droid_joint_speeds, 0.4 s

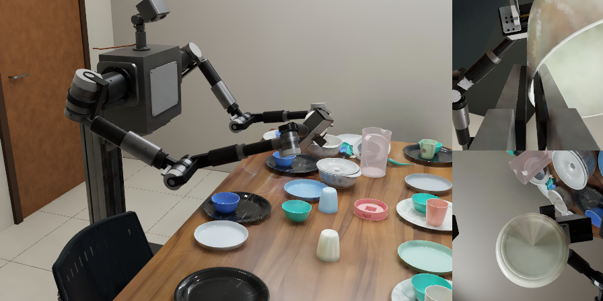R joints 155 -93 -85 -46 62 88 59, 704 -50 378, 20 92 -32, -63 -13 -76, 82. L joints -128 -94 100 -64 -102 76 -40, 644 60 356, 2 -98 19, 50 18 85, 4. Camera 946 -1679 907, -32 88 -34, 94 34 0

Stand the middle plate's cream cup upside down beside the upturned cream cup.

[-0.04, -0.05, -0.02, -0.11, -0.02, -0.01, 0.07, 0.00, 0.00, 0.00, 0.00, 0.00, 0.00, 0.00, 0.00, 1.00]
